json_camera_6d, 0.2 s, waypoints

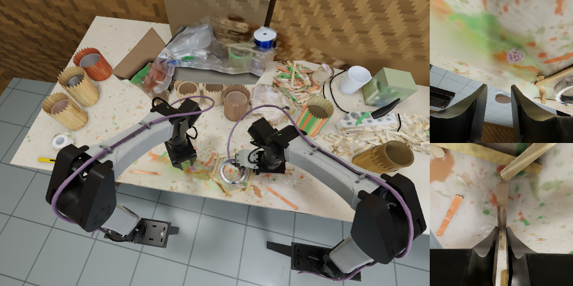R 210 97 726, 2 41 91, 5 -91 41, 9. L -102 75 713, -2 43 90, 92 -34 19, 29. Camera 747, 0 -39 -92
{"right": {"position": [0.210, 0.097, 0.726], "rotation": [-0.999, -0.036, 0.037, 0.047, -0.911, 0.409], "gripper": 0.009}, "left": {"position": [-0.102, 0.075, 0.713], "rotation": [-0.391, -0.833, 0.392, 0.920, -0.343, 0.189], "gripper": 0.029}}

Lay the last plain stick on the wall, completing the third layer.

{"right": {"position": [0.182, 0.104, 0.699], "rotation": [-1.000, -0.025, 0.015, 0.029, -0.916, 0.400], "gripper": 0.000}, "left": {"position": [-0.134, 0.074, 0.710], "rotation": [-0.595, -0.737, 0.320, 0.803, -0.546, 0.238], "gripper": 0.030}}
